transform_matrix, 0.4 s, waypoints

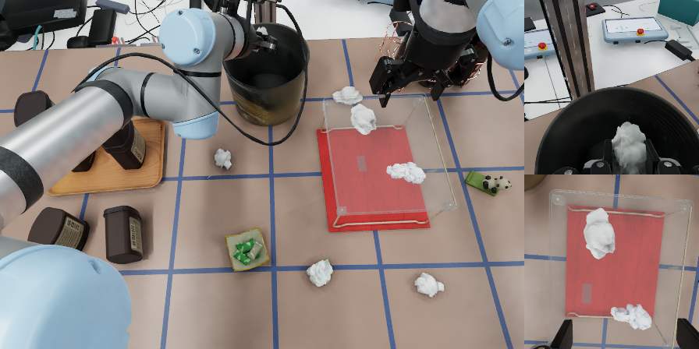R 550 -244 311, -1 -4 -100, 8 -100 4, 88. L 773 20 256, 68 -31 -66, -42 -91 0, 29. Camera 183 1 804, 42 3 -91, -1 -100 -4
right matrix: 0.996 0.084 -0.010 0.550 0.083 -0.996 -0.042 -0.244 -0.014 0.041 -0.999 0.311; gripper: 0.088
left matrix: 0.602 -0.418 0.680 0.773 -0.279 -0.908 -0.312 0.020 0.748 -0.002 -0.664 0.256; gripper: 0.029

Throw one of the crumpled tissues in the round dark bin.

left matrix: 0.604 -0.419 0.678 0.773 -0.279 -0.908 -0.313 0.020 0.746 0.000 -0.665 0.258; gripper: 0.069
